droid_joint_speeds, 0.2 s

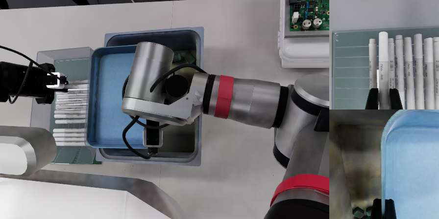R joints -57 -27 63 -104 135 -81 -13, 240 32 154, -1 23 -97, -4 97 23, 2. L joints -36 63 -53 -58 -63 -46 22, 305 369 57, 8 -40 -91, -100 -5 -7, 12. Camera 134 -186 856, 13 26 -96, 7 -96 -26

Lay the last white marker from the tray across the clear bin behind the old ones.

[0.00, 0.00, 0.00, 0.00, 0.00, 0.00, 0.00, 1.00, -0.06, -0.31, 0.05, 0.50, 0.03, -0.09, 0.29, 0.88]
